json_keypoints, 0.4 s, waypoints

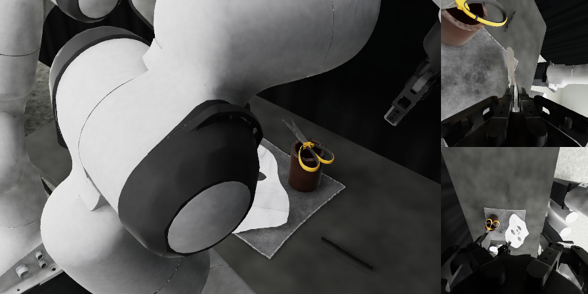R 400 -314 467, 0 31 -95, -100 0 0, 85. L 441 20 167, -49 -55 -68, -62 -32 71, 5. Camera -252 -496 941, 56 48 -68, 65 -76 0
{"right": {"points": [399.8, -351.4, 581.2, 452.5, -314.2, 467.2, 347.5, -314.3, 467.0]}, "left": {"points": [499.6, 85.5, 248.4, 432.7, 15.7, 176.1, 448.5, 23.9, 158.1]}}

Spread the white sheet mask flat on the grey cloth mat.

{"right": {"points": [399.8, -351.7, 581.2, 452.5, -314.5, 467.2, 347.5, -314.5, 467.0]}, "left": {"points": [536.6, 102.8, 209.1, 471.6, 34.2, 134.5, 484.4, 40.7, 120.1]}}
